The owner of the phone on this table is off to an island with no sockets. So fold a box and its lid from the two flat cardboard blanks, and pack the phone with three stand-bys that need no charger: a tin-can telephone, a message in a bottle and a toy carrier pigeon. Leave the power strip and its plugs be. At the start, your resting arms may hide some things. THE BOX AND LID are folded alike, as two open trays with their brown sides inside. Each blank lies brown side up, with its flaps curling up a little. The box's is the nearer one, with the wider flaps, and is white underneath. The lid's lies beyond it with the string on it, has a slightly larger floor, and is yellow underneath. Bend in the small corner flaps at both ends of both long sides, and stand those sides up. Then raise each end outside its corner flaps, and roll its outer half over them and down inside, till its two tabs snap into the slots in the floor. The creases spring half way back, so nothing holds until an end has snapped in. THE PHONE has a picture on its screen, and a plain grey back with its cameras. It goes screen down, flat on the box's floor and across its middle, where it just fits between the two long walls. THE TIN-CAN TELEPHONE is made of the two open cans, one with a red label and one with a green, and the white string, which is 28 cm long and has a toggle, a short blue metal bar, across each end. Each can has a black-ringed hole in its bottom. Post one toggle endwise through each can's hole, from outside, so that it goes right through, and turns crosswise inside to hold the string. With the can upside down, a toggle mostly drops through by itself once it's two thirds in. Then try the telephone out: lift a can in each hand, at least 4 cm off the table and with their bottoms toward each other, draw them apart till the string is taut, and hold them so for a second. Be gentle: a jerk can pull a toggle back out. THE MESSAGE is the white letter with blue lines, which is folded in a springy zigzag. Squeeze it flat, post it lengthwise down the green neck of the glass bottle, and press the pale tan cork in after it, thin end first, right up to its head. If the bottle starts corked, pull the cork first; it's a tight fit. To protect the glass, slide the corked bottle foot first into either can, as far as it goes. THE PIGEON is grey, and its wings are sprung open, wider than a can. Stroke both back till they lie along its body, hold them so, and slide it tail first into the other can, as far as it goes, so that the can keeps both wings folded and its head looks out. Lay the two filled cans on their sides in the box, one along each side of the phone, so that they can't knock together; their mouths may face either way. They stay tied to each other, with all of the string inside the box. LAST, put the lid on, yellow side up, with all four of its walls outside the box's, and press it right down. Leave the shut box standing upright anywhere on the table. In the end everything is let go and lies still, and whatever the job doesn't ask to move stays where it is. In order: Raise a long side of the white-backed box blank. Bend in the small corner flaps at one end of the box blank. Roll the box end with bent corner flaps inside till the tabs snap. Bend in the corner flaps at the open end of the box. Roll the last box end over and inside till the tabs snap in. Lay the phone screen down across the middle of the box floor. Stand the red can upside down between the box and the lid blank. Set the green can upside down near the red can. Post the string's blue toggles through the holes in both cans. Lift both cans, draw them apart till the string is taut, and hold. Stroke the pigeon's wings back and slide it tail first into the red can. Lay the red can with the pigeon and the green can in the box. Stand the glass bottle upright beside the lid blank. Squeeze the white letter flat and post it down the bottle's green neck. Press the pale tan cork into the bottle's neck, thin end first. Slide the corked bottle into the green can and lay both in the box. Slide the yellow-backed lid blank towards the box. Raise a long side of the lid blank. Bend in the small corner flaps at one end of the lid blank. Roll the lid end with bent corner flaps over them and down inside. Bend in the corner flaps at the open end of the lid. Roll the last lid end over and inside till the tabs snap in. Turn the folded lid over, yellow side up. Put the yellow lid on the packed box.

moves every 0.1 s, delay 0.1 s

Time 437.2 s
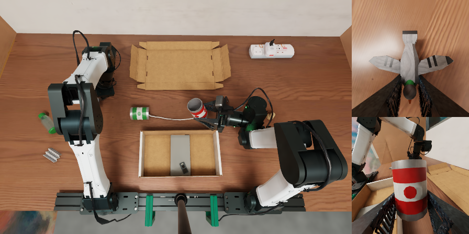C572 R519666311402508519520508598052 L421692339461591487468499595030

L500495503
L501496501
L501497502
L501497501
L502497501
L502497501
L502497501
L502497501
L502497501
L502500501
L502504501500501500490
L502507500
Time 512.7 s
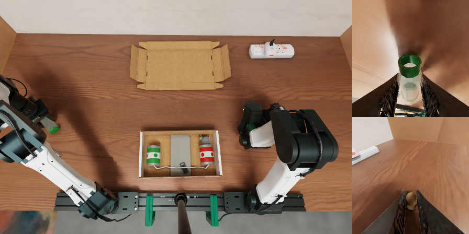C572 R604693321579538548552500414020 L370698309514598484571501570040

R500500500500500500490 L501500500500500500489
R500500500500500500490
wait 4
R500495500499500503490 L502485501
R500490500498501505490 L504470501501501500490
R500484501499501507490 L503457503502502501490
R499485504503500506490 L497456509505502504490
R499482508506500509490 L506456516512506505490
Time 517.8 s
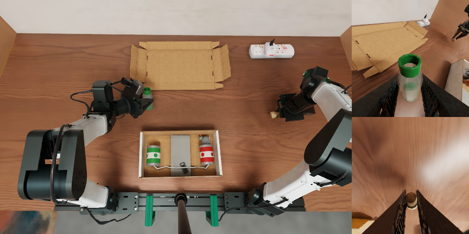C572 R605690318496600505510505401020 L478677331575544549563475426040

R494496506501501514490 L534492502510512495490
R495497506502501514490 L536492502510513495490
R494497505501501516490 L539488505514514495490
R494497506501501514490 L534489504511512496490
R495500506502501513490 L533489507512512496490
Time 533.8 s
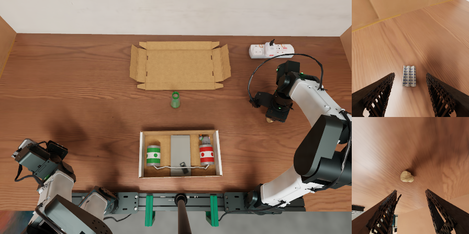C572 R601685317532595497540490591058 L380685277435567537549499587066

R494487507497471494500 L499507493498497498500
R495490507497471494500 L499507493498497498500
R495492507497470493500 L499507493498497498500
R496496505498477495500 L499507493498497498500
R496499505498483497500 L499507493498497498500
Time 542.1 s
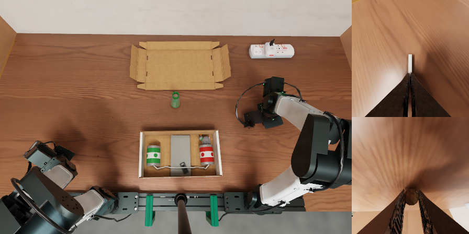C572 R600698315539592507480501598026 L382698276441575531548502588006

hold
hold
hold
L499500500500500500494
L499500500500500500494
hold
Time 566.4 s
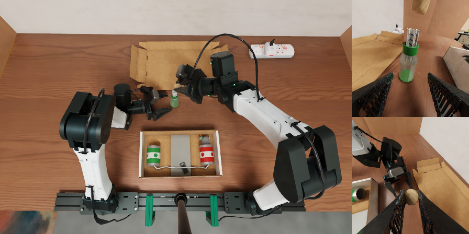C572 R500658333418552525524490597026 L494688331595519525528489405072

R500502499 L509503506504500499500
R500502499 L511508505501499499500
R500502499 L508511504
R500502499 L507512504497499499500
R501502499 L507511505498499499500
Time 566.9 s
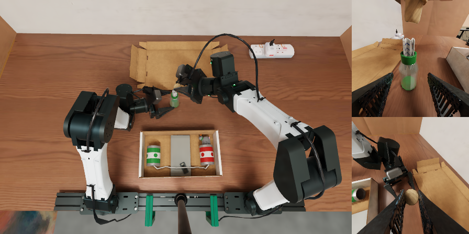C572 R500658333418551525524490597026 L497686332595515527527499404072

R501502499 L508511505498499499500
R501502499 L509511505498499499500
R500502499 L509510506499499499500
R501502499 L508511506
R501502499 L505511504
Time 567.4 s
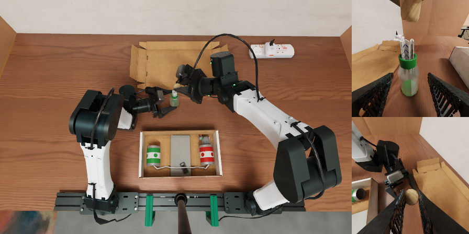C572 R500658333418551525524490597026 L500686333595513527527503404072

R501502499 L503510503497499500500
R500502499 L502509503497499500500
R501502499 L502509503497499500500
R500502499 L502509502497500500500
R500502499 L502509502497500500500
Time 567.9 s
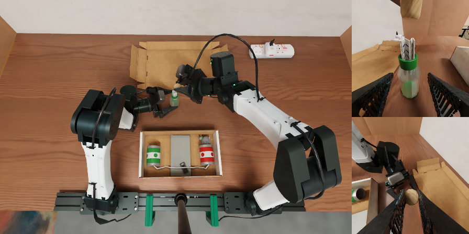C572 R500658333418552525524490597026 L501686333595513528528503404072

R501502499 L502509502497500500500
R501502499 L502509502497500500500
R500502499 L502509502497500500500
R500502499 L502509502497500500500
R501502499 L502509502497500500500
R500502499 L502509502497500500500
R500502499 L502508501497500500500
R500502499 L501505501
R501502499 L500503501
R501502499
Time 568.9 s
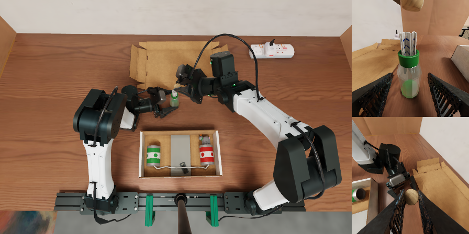C572 R500658333418552525524490597026 L501688334595514527527502404072

R500502499
R500502499
R501502499
R501502499
R501502499
R500502499
R500502499
R501502499
R501502499
R500502499 L500500500500499500460
R500502499 L500500500500500500460
R501502499 L500500500500500500477
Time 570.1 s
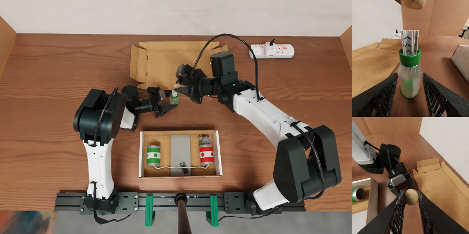C572 R500659333418552525524490597026 L501689334595514528528501404040

R501502499 L500500500500500500489
R500502499 L500500500500500500489
R500501499 L500500500500500500489
R501502499
R501502499
R500502499
R500502499
R501502499
R501502499
R501502499
R501502499
R501501499
R500502499
R500501499
R500501499
R500501499
R500501499
R500501499
R501501499
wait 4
R498504500
R496507501
R494509503
R492511502
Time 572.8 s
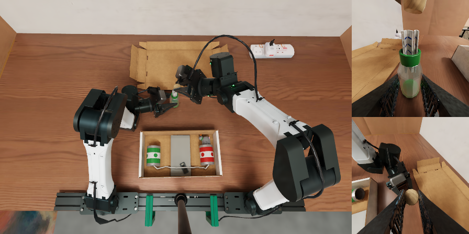C572 R499660333418551525523490597026 L501689334595514528528501404040

R494511502498500499490
R496511502497501499490
R498510502497501499490
R498508502
R498507502498500499490
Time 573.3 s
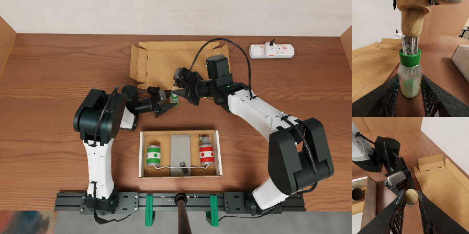C572 R498665333419553524523493597026 L501689334595514528528501404040

R498507502
R498508502498500499490
R498506503
R498503503
R498499503
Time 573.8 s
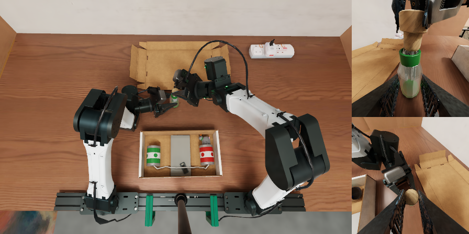C572 R498669333419555522523496597026 L501689334595514528528501404040

R498498503
R498498503
R498498503
R498498503
R498498503
R498498503
R498497503
R498497502
R499496502
R499496502
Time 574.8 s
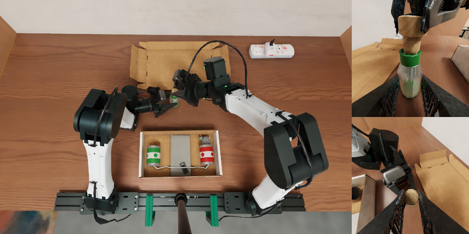C572 R498669334419555522523496597026 L501689334595514528528501404040

R499496502
R499496502
R499496502
R499496502
R499496502
R500496502
R500497501
R500498500
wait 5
R501503500498500499490
R502509499497500498490
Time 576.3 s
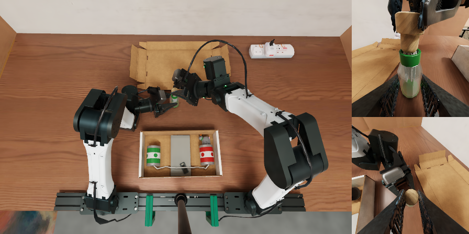C572 R498669334419555522523496597026 L501689334595514528528501404040

R503514499496501497490
R505520498496502496490
R507524497495502495490
R509530496493503493490
R511536495492503492490
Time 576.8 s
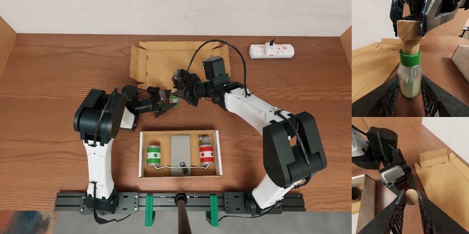C572 R498670334420556521523497597026 L501689334595514528528501404040

R512539494492504492490
R513539494492504491490
R515542492490504490490
R516545491490505490490
R517548491490505489490
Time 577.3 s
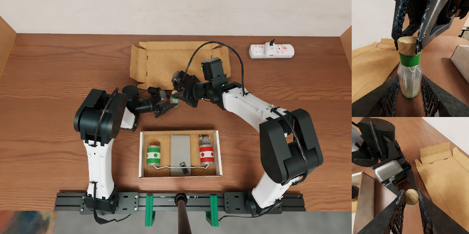C572 R498674334421559520524500597026 L502689334595514527527501404040

R518551490489505488490
R517552490489505488490
R518554489488505488490
R519557489488506487490
R520560488488506487490
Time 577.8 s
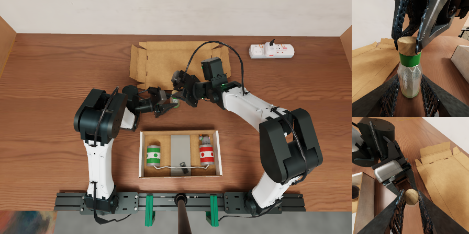C572 R498674334421559519524500597026 L502689334595514527527500404040

R521563488487506486490
R521564487487506485490
R521564487487506485490
R521564487488506485490
R521564487488506485490
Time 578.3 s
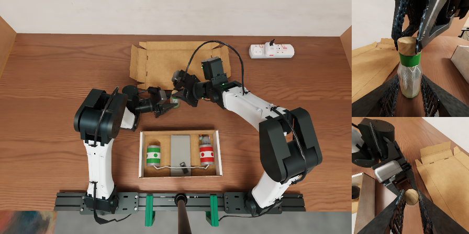C572 R498674334421558518524502597026 L502689334595514527527500404040

R521564487488506485490
R521564487488506485490
R521564487488506485490
R521564487488506484490
R521564487488507484490
R517551490490505488490
R514541492492504490490 L499500500
R511533493494503492490
R511532493494503492490
R509526495495503493490
R507521496496502495490
R506517496496502496490
R505514497497501496490
R504512497497501497490
R503508498498501498490 L499500500
R503507498498501498490
R502504499499500499490
R502503499
R502503499 L499500501500500500536
R502503499 L499500501500500500536
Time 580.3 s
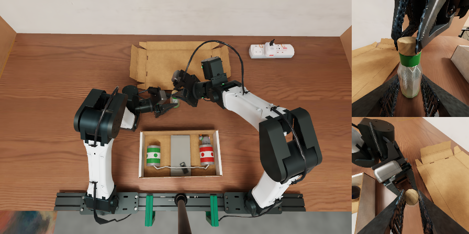C572 R498674334421559518524502597026 L502689334595514527527501404047

R502503499 L499500501500500500521
R501503499
R501503500
R501503500
R501503500
R501503500
R501503500
R501503500
R501503500
R501503500
R501503500
R501503500
R501502500
R501502499
R501502499
R501502499
R501502499
R501502499
R501502499
R501502499
R501502499
R501502499
R501502499
R501502499
R501502499
R501502499
R501502499
R501502499
R501502499
R501502499 L487495496
R501502499 L473489492
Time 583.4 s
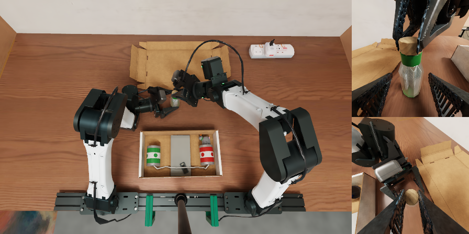C572 R498674334421559518524502597026 L501689334595514527527500404075

R501502499 L463483489
R501502499 L469459484502499501500
R501502499 L479437483504499501500
R501502499 L490439476502495503500
R501502499 L494455470499490505500
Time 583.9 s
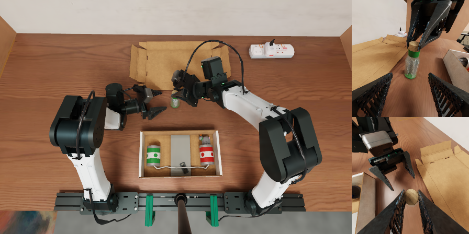C572 R498674334421559518524502597026 L489680330594518530532490406075

R501502499 L497480465492485507500
R500502499 L498491468488482508500
R500502499 L499494470487480508495
R500502499 L500494470487479508495
R501502499 L498495470486478507500
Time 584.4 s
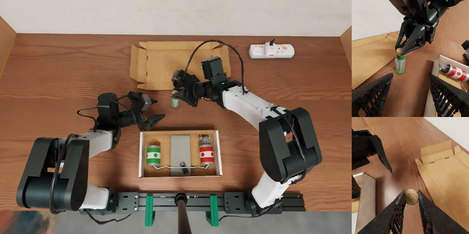C572 R498674334421559518524502597026 L487672316586531542548481415072

L496496471486477507500
R501502499 L495497472486477507500
R500502499 L495498472486477507500
R500502499 L493499473486476507495
L492499473486475507495
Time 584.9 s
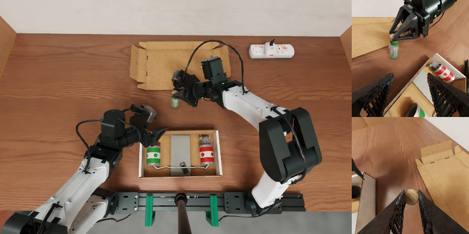C572 R498674334421559518524502597026 L488670300569552550570469436068

L490499474487475507500
R501502500 L490497477488474507500
R501502499 L491491480489473507500
R501502499 L492484483491473505500
R500502499 L492481485492472504500
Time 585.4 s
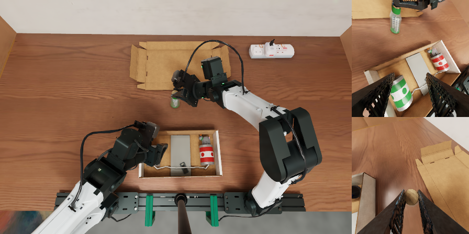C572 R498674334421559518524502597026 L487673283549574546586467461066

R500502499 L492483484492471504500
R501502499 L494486484493472503500
R501502500 L495489487495473502500
R501502499 L495492492497477501500
R500502499 L496498499500482499500
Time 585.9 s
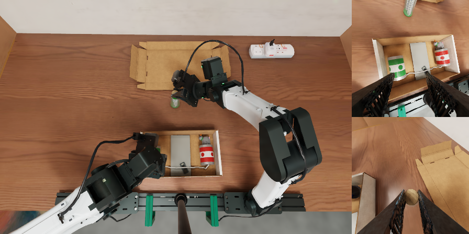C572 R498674334421559518524502597026 L485671273531585542595472486066

R500502499 L498501504503488497500
R500502499 L499504504504492498500
R501502499 L499508503503495499500
R501502499 L496512501503496501500
R501502499 L495513500502497502500
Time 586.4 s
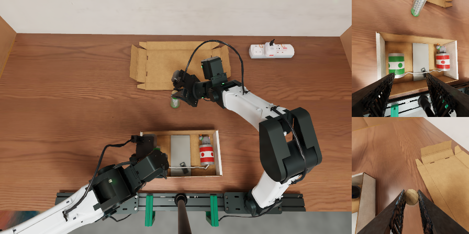C572 R498674334421559518524502597026 L485672273528585544595470499066

R500502499 L495513499502498502500
R500502499 L495513500503498502500
R501502499 L495510500503499502500
R501502500 L495507500503499502500
R500502499 L496504501503499501500
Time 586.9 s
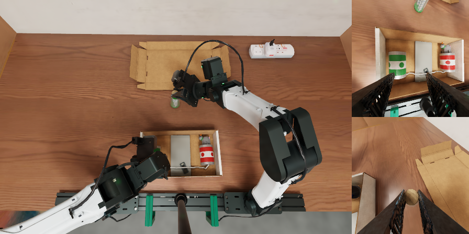C572 R498674334421559518524502597026 L485675272526586544596471500066

R500502499 L496504501503499501500
R500502499 L496504501503499501500
R501502500 L496504501503499501500
R501502499 L496504501503499501500
L496503500503499501500
R500502499 L498500501
R500502499
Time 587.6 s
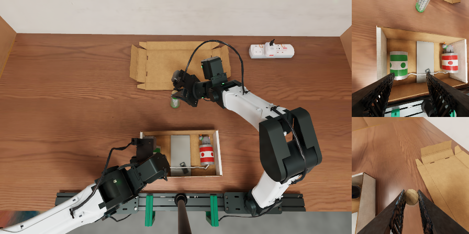C572 R498674334421559518524502597026 L484677272525586545596472500066

R500502499
R501502500
R501502500
L498503500500500502500
R500502499 L495507501499500503500
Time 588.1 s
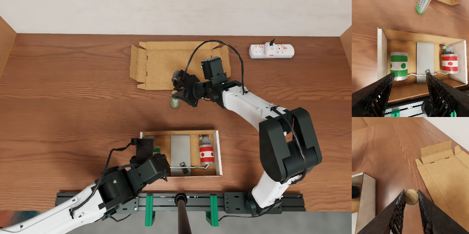C572 R498674334421559518524502597026 L484676272524585546596472500066

R500502499 L494510501498499504500
R500502499 L494512500497499505500
R501502499 L494512500497500505500
R501502499 L493513501497500506500
L493514501497500506500
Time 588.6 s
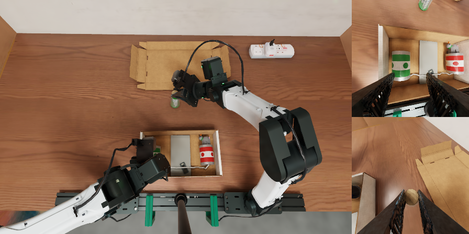C572 R498674334421559518524502597026 L483680272520587544597477501066

L494513501497500506500
L494513501497500506500
L494513502497500506500
R500502499 L495513502497500506500
L495513501497501506500
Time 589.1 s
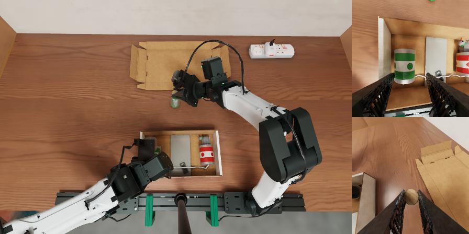C572 R498674334421559518524502597026 L482685272514590541599483503066

R501502499 L495514501497501506500
R501502499 L496514501497501506500
L496514501497500506500
R500502499 L496513501497500506500
L496512500497500505500
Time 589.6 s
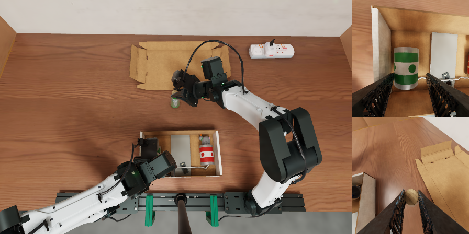C572 R498674334421559518524502597026 L482689272509592539599489503066

L495512500496500505500
L494511500497500505500
R501502500 L494511499496500505500
R501502499 L494512499496500506500
R500502499 L494511499496500506500
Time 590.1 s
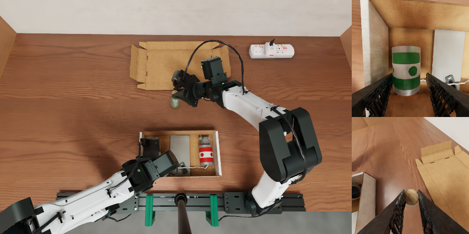C572 R498674334421559518524502597026 L482693272506593537600492503066

R500502499 L495508500497500504500
L496504500498500503500
L497502501
L497502501
R501502499 L497502501
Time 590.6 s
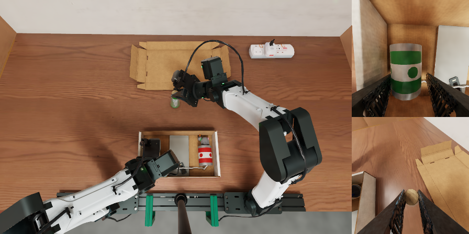C572 R498674334421559518524502597026 L481694272504594535600495503066

L497502501
L497502501
L497502501
L497502501
L497502501
L497501501
hold
R500502499
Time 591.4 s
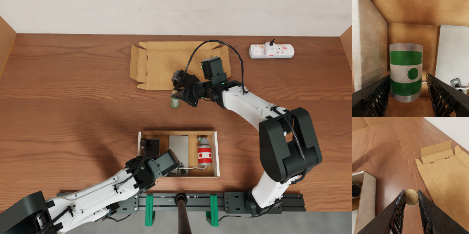C572 R498674334421559518524502597026 L480695272502594535600496503065

hold
R500502499
hold
R501502500
R501502500 L502499500500500499475
L502499500500500499475
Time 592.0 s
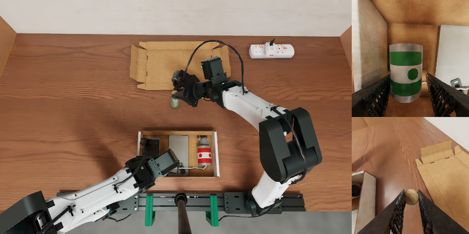C572 R498674334421559518524502597026 L480695272502594534600497503053

R500502499 L502499500500500499488
L502499500500500499489
L502499500500500499489
L502499500500500499489
L502499500
L502499500
L502499500
L502499500
L502499500
L502499500
L502499500
L502499500
hold
hold
L502499500
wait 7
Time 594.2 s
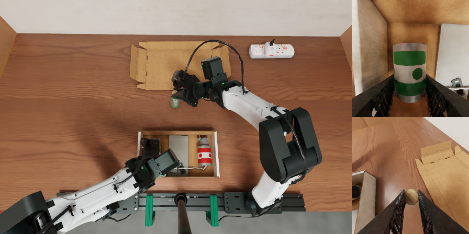C572 R498674334421559518524502597026 L480695272502594534600497503052

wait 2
R501485500 L500475501
R502468500 L499451501
R501451502 L504432505503500497490
R498436506505501502490 L506427507504500496490
R495421511509500505490 L508434513508502498490
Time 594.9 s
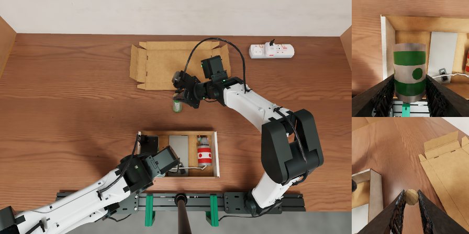C572 R500673330426566511525512596026 L480676271502595532600497503052

R492423515512500508490 L506460512508502499490
R491431515514499509490 L502483510506502501490
R493430510511499509490 L500478512509503503490
R499425509505499510490 L506473521516506503490
R498427512508499511490 L507476521516506502490
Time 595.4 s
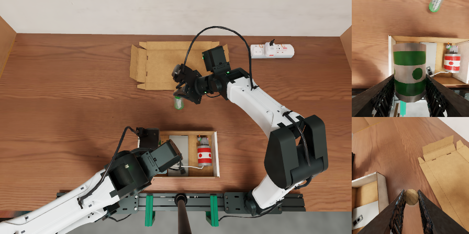C572 R501663330427567511526513596026 L484662275507592540600492501052

R500422514507499514490 L508481525519508503490
R504426509502498515490 L511485529522509503490
R506424510499498518490 L514487533526511503490
R508431511498498520490 L510494532526511506490
R509441510494498520490 L505504529525510510490
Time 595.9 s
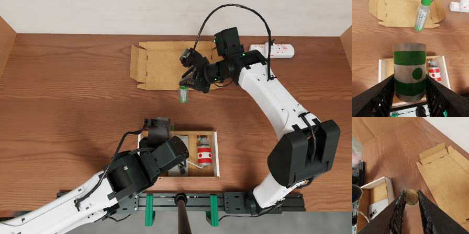C572 R506647335422562510529521593026 L494654287521575562598484487052

R509448508492498520490 L504508529525510511490
R509446509493498521490 L504510529525509512490
R509444508494498521490 L503521528525509513490
R510442508495497522490 L503532528524508514490
R506449506499497520490 L497545526520506517490
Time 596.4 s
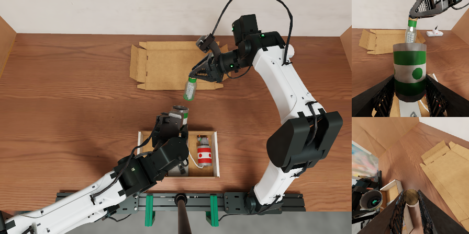C572 R514640337415553499528547583026 L505653299535545582594484468052

R502456505503497518490 L494549521515505518490
R499461501504498516490 L493546516511504517490
R497462500505498514490 L493539511508503514490
R497466499505498513490 L492530511504502512490
R496470498505498512490 L491523511501501511490
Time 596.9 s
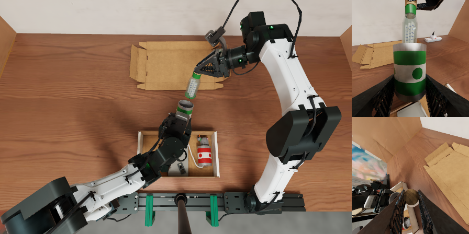C572 R516637337411546497524553581026 L507663307537532587593497463052

R496473498505499511490 L491517511500501509490
R496475496504499510490 L493513510501501506490
R496475496504499510490 L495510509501501504490
R496472496505499510490 L496509509501501504490
R496471495505499510490 L496507509501501504490
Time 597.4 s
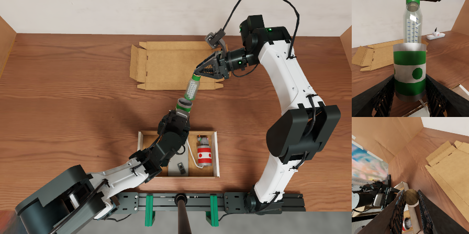C572 R516639337410543496523555580026 L506668311536533587592502461052

R496471494505499510490 L496505511501500503490
R496469494506499509490 L497502509502500503490
R496466494506499509490 L497499508
R496464495507499509490 L498496507503499501490
R495463495507499509490 L497495507503498500490
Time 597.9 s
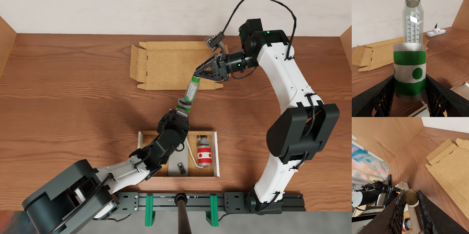C572 R516641336410543495522557579026 L506670312537535586591504459052

R495463495507499509490 L497495506502498500490
R495463495507499509490 L497495506502498500490
R496463495507499509490 L497495506502498500490
R496463495507499508490 L497495507502498500490
R496463495506499508490 L497495507503498500490
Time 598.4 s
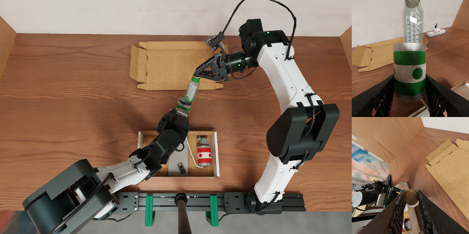C572 R516641336409542495522557579026 L506670313537535586591504459052

R496463495507499508490 L497495506502498500490
R495463496507499508490 L497495506502498500490
R495463495507499508490 L497495506502498500490
R496463495507499508490 L497495506502498500490
R496463495507499508490 L497495506502498500490
R496463495507499508490 L497495506503498500490
R496463495507499508490 L497495506503498500490
R496463495507499508490 L498495505502498500490
R496464495507499508490 L497496505
R496467496506499508490 L497497504
R496474497504500506490 L497499502
